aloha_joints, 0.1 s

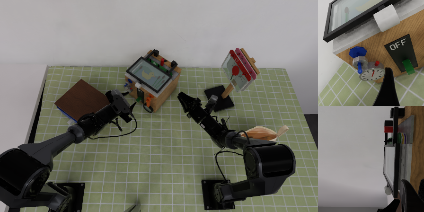R joints 5 97 -24 -35 -69 101, 363 -149 183, 79 61 0, 0 -1 -100, 13. L joints -31 94 -44 17 -20 13, 367 65 144, 71 -57 -40, -70 -61 -38, 46. Camera -9 4 851, 44 -8 -90, -2 -100 7
[-0.544, 1.649, -0.769, 0.299, -0.351, 0.218, 0.46, 0.093, 1.693, -0.425, -0.604, -1.197, 1.758, 0.13]

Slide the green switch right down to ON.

[-0.536, 1.562, -0.741, 0.372, -0.284, 0.147, 0.60, 0.093, 1.693, -0.425, -0.604, -1.197, 1.758, 0.15]
